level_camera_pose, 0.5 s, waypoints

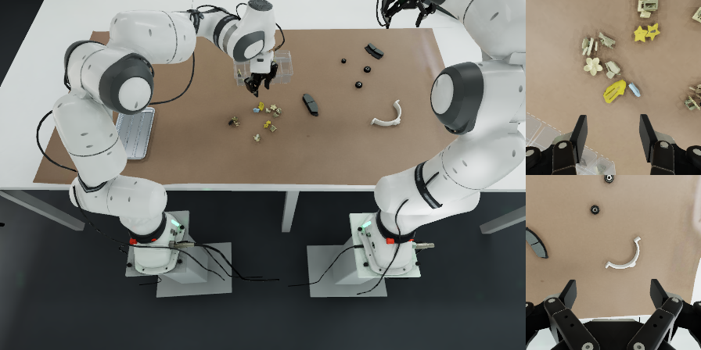R 418 650 819, 6 100 -6, 100 -6 -4, 87. L -22 890 785, -2 100 -1, -75 -2 -67, 54. Camera 987, -2 90 43, 100 2 0
R605663455506600494600494496087 L495723446498600499425498433054

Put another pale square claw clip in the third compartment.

R605663455506600494600494496088 L505724421500600500460500408054
